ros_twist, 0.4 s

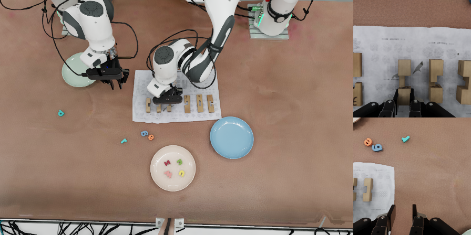R 444 -238 154, 28 0 -96, 4 -100 1, 31. L 444 -18 20, 6 1 -100, 6 -100 -1, 20. Camera 876 25 1043, -31 0 -95, -1 100 0

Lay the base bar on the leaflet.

right_twist: {linear: {x: 0.000, y: 0.000, z: 0.000}, angular: {x: 0.00, y: 0.00, z: 0.00}}
right_gripper: {position: 0.031}
left_twist: {linear: {x: 0.000, y: -0.001, z: 0.000}, angular: {x: 0.00, y: 0.00, z: 0.00}}
left_gripper: {position: 0.031}
